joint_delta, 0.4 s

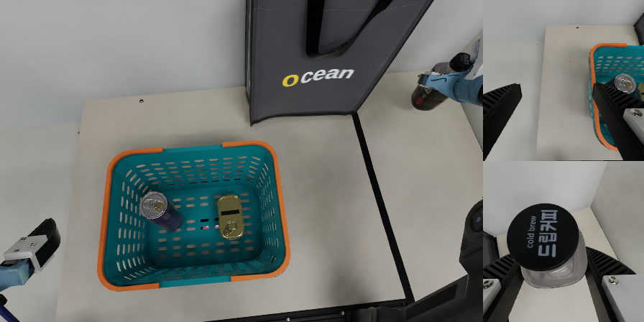R joints -34 115 -96 19 35 -26, 498 -554 143, 66 -21 -72, -32 -95 -1, 66. L joints 7 45 -61 -7 68 9, 220 293 275, 69 0 -72, 0 -100 0, 95. Camera 120 -39 699, 38 -3 -92, -11 -99 -1

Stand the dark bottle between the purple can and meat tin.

R500488467480548521460 L500500500500500500501
